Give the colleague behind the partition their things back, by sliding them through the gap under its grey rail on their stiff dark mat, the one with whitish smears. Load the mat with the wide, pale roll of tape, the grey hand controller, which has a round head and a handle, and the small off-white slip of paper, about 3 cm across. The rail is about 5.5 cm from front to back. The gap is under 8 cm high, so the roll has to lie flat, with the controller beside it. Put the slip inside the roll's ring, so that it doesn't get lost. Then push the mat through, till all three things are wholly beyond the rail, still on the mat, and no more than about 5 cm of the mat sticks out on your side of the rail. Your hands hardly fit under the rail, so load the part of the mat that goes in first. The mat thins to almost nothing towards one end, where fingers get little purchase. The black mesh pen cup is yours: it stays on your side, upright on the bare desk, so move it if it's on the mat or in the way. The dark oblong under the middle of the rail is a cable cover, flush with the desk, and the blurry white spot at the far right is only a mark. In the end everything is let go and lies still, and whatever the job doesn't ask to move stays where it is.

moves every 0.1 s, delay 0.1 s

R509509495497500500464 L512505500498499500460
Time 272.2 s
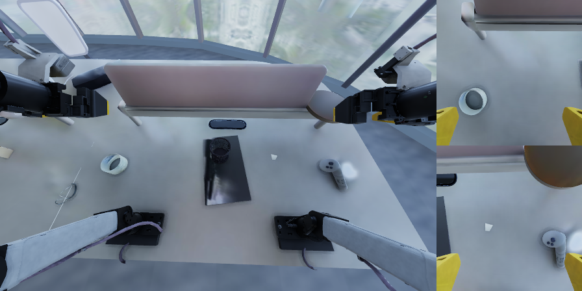C563 R588561305501590544600500498094 L411560309502588547600498500094

R518518490495500500464 L525510499496498500460
R524524486493499500483 L535514499494496499463
R523523486494497500500 L536514499494493499481
R520520487496495500500 L533513499494491500491
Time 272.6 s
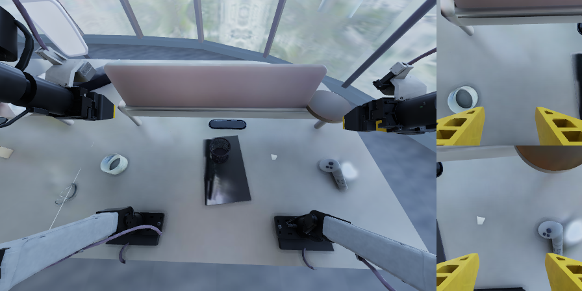C563 R594568302502593537600500493059 L421564309503591542600498497040

R520520488496495500500 L532515499494490500500
R521520489496494500500 L532516499493490500500
R519517491497494499500 L529515499494490500500
R520519492497494500500 L530515499494490500500
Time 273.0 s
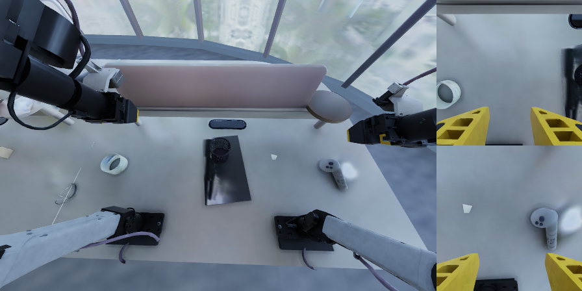C563 R602576296501596529600501493059 L434568309502593536600497500036

R522522491496494500500 L532515499494490500500
R519520493496495500500 L528513499495491500500
R518520493497495500500 L529512501495491500500
R521521492497495500500 L531511501495491500500
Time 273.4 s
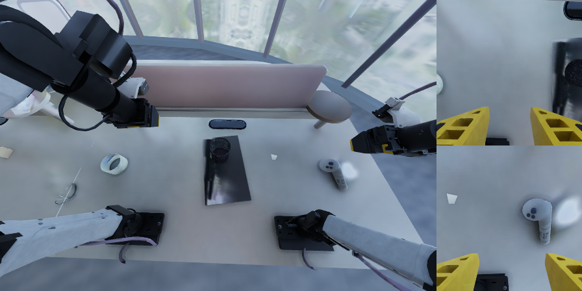C563 R609583292501597523600501494059 L445574308501596528600498505036

R518518493498496500500 L527507502497493500500
R518519493497495500500 L529503504499493499500
R519521492497495499500 L533501504500492498500
R515517494498496499500 L526498505501494498500
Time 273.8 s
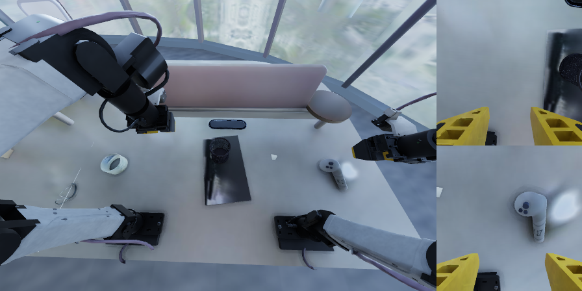C563 R615589289500598519600501495059 L455580307498598520600500509036

R515518493497496500500 L527501504500494498500
R518519492496496499500 L531502505500494498500
R520523491495497499500 L537504504499495498500
R519525490494497500500 L537508503498494498500
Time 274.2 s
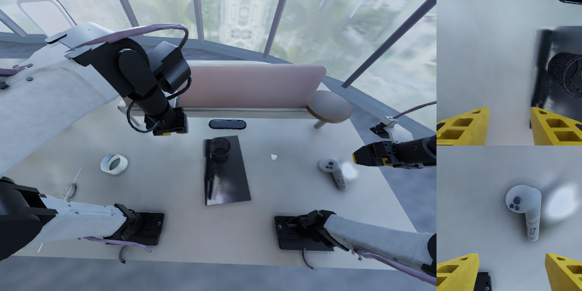C563 R620596286499599514600501495059 L466584307498599516599501512036

R517523491494497499500 L535508503498494498500
R516522492494497499500 L534507503498494497500
R513520493494497499500 L532506503498495496500
R512520493494497499500 L531507502497495496500
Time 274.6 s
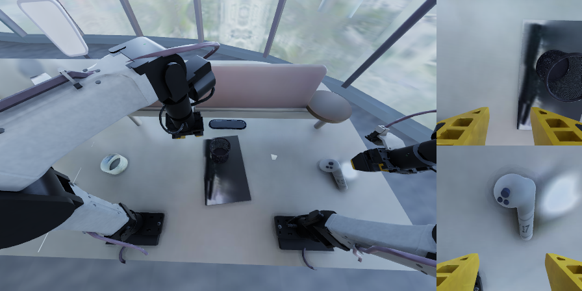C563 R625604284499600508600501496059 L475590307496599511599502516036

R510518494495497499500 L529507502497495496500
R509517495495498500500 L528508502497495496500
R507515496495498500500 L524508501497495497500
R506514498495498499500 L521507501497496496500
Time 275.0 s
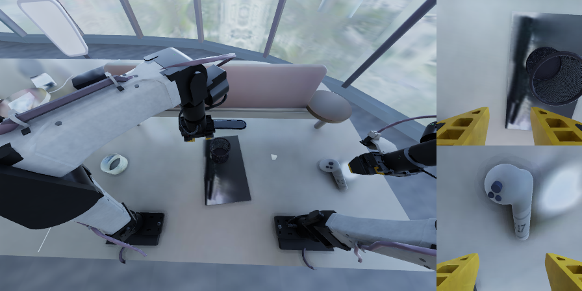C563 R627609282498600502600502496059 L482595307496600506598503519036

R504510498497498499500 L517503502498497496500
R503508499 L515502502498497496500
R502508500 L514502503498497496500
R502507501499498500500 L513502502499498497500
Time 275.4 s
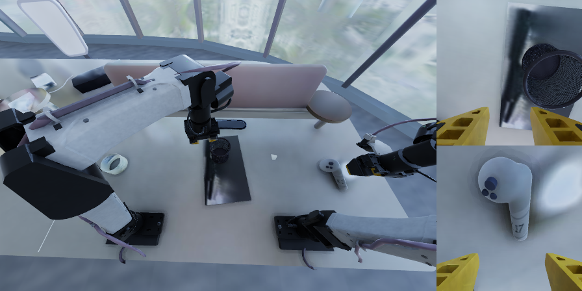C563 R628611281499600499600501496059 L484598307496600502598504521036

R501505501 L512503502499498497500
R502504501 L511502502499498497500
R502503501 L510502502499498496500
R502502501 L510503503499498497500
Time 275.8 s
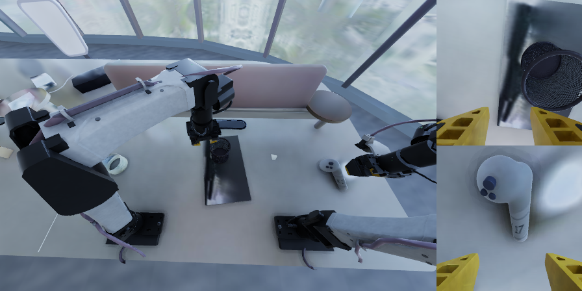C563 R628612281499600498600501496059 L485600306496600499597504523036

R502502501 L509505503500499497500
R502502501 L507504503
R501502502 L506503502
R501502502 L504503500
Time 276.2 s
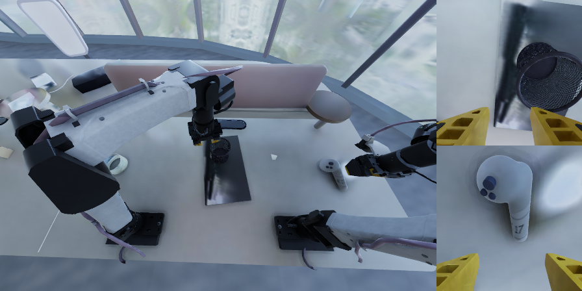C563 R628612281499600498600501496059 L486601307497600499597503523036

R501502501 L504502500
R502502501 L504502500
R502502501 L504503500
R501502501 L504503500
R501502501 L504502500
R501502501 L503503500
R501502501 L504503500
R501502501 L504503500
L504502500
L504502500
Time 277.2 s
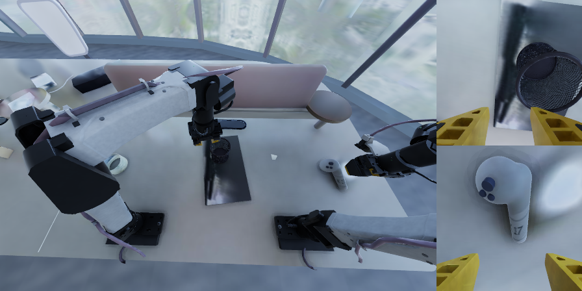C563 R628613281499600498600501498059 L487601307498600499597502523036

L504502500
L503502500
R503510499 L506511499
R506519497500499500500 L508520498
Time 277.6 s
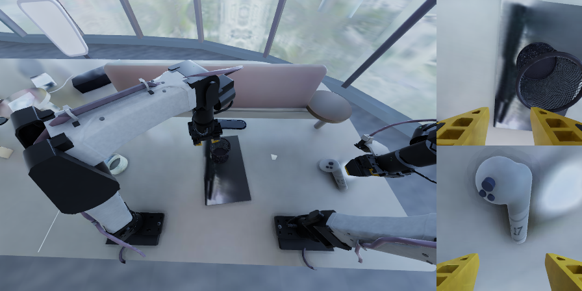C563 R628613282499600499600501498059 L487601307498600500597502523036

R505527495499498501500 L508526496
R505528493 L507526495
R503526495 L506524496
R502524496 L504523497
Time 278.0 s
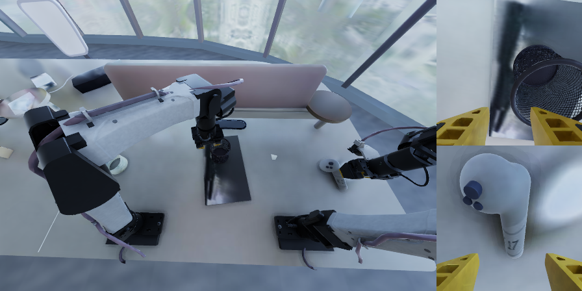C563 R630622281500600499600500500059 L488608307498600500597502523036

R501522497 L504522497
R500519497 L503520497
R500512497 L503515497
R500510497 L504512497
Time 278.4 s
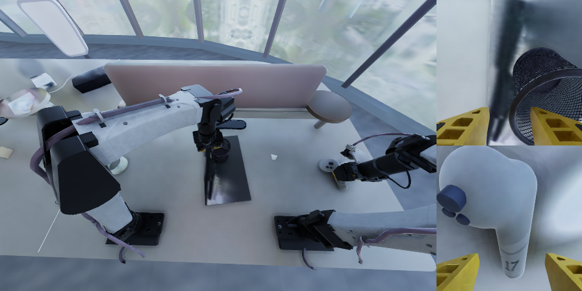C563 R630630281499600498600501501059 L488614307498600500597502524036

R501510498 L504511498
R501510497 L504511498
R501509497 L504512497
R501508498 L504511497
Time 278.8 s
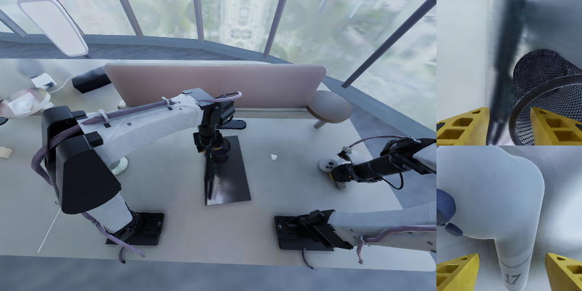C563 R630633281499600498600501501059 L488616307498600500597502524036

R501507498 L504510497
R501507498 L504508497
R501507498 L504507498
R501505498 L504506498
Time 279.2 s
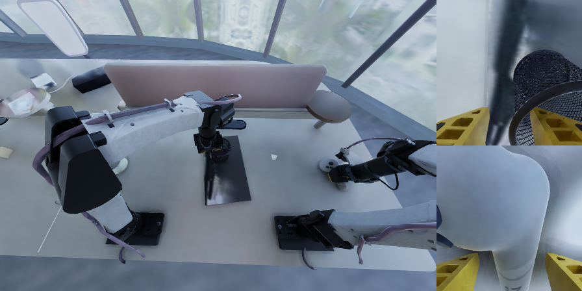C563 R630636281499600499600501501059 L488618307498600500597502524036

R501503498 L504505498
R501501498 L504505498
R501500498 L504505498
R501500498 L504505498
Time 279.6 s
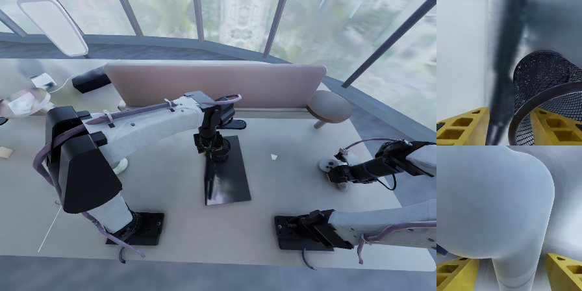C563 R630637281499600498600501501059 L488618307498600500597502524036

R502499499 L504505498
R502499499 L503504498
R502499499 L502502498
R502499499
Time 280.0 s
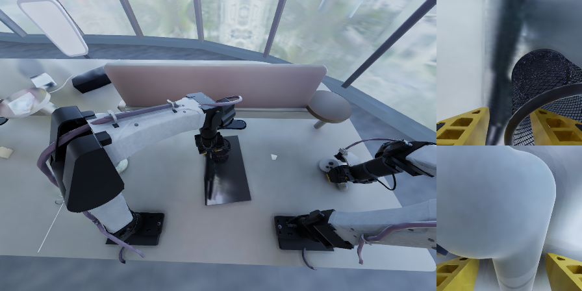C563 R630637281499600498600501501059 L489619307498600499597502524036

R502499499
hold
hold
hold
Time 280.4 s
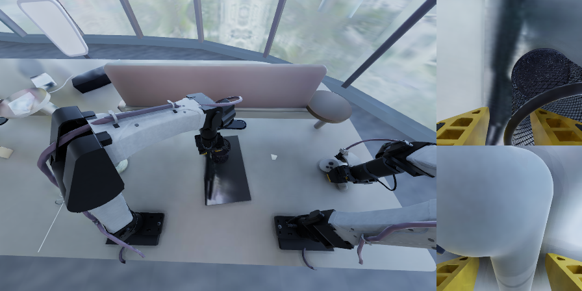C563 R630637280499600498600501500059 L489619306498600499597502524036

hold
R501499500500500500495 L500499500500500500495
R500499500500499500495 L500500500500500500495
R500499501500499500491 L500499501500500500491
R501499501500499500491 L500499501500500500491
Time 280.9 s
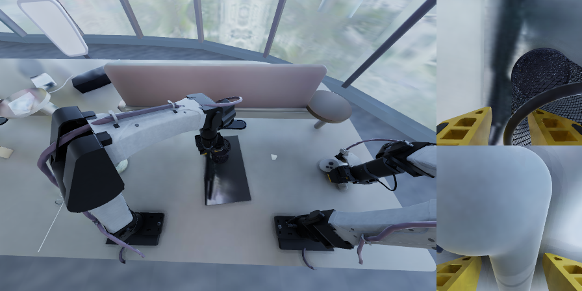C563 R630637280499600498600501500053 L489619306498600499597502524030

R500499501500500500491 L500500501500500500491
R501499501500500499491 L500500501500500500491
R501499501500500499491 L500500501500500500491
R500499501500500500491 L500499501500500500492
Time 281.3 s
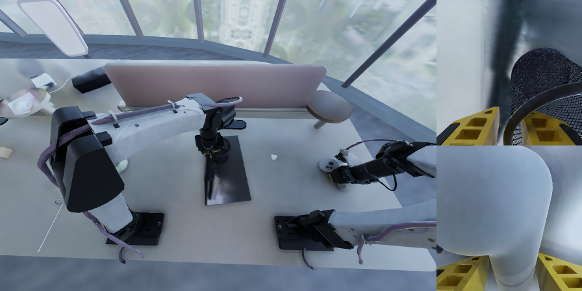C563 R630637280499600498600501500039 L489619306498600499597502524015

R500499501500500500491 L500499501500500500493
R500499501500500500491 L500499501500500500495
R500499501501500500491 L500500501500500500495
R500499501501500500495 L500499501500500500495
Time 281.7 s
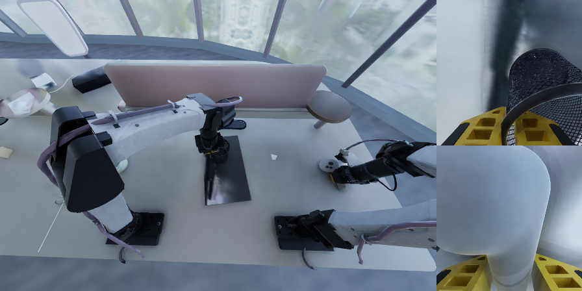C563 R630637280499600498600501500031 L489619306498600499597502524005

R500499501500500500495 L500499501500500500495
R500499501500500500495 L500499501500500500495
R500499501501500500506 L500499501500500500506
hold
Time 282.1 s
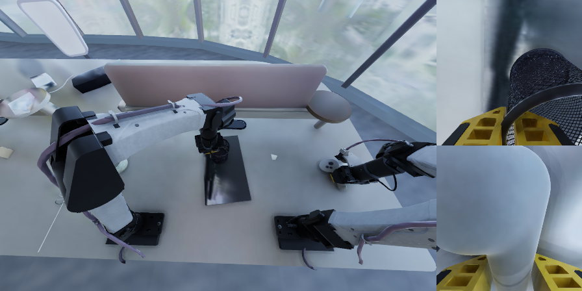C563 R630637280499600498600501500031 L489619306498600499597502524005

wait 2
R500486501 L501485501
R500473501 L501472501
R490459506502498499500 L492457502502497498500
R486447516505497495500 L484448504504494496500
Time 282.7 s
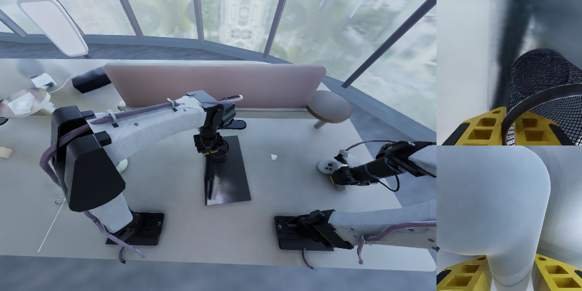C563 R627633277494600493600506500031 L488615305495600495597506524005

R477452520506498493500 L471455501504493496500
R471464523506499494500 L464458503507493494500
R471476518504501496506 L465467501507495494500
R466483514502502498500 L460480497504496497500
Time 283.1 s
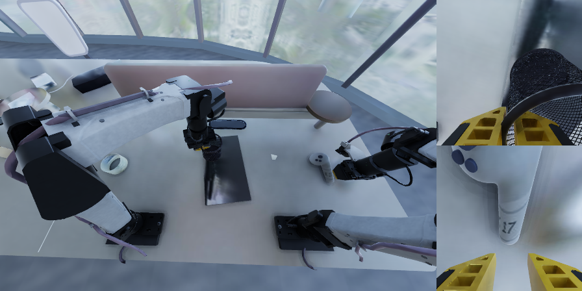C563 R620622282498600497600502506027 L479607305497600496595505531005

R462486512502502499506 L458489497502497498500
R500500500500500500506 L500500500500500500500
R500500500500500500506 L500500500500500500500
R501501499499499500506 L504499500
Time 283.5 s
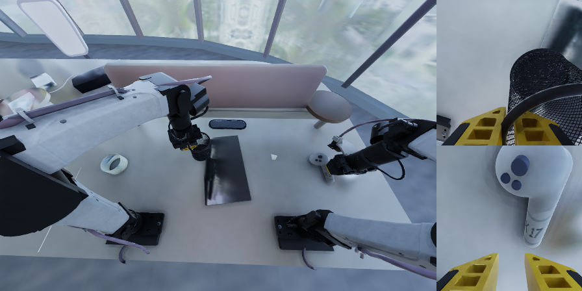C563 R614620283498600496600502505021 L472607303496600494594506534005

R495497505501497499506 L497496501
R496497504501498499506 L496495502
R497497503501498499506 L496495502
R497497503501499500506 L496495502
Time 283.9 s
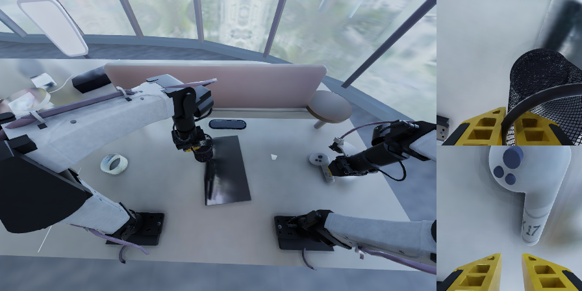C563 R614620284499600496600502506016 L472607303496600493594506534005

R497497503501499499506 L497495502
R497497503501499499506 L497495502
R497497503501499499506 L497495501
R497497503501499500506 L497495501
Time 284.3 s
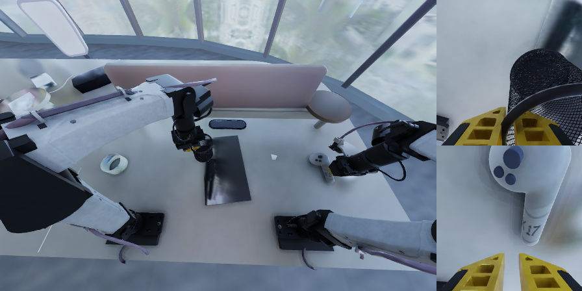C563 R614620284499600496600502506011 L472607303496600493594506534005

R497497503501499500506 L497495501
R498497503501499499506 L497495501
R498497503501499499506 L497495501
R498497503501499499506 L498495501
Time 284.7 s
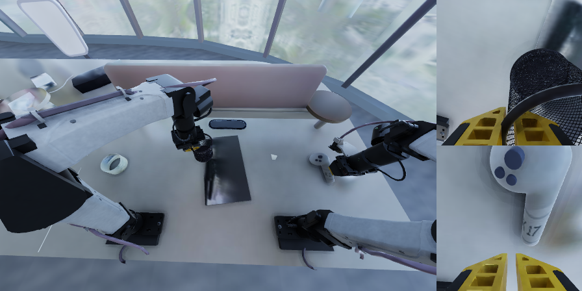C563 R613620284499600496600502507005 L472607303496600493594506534005

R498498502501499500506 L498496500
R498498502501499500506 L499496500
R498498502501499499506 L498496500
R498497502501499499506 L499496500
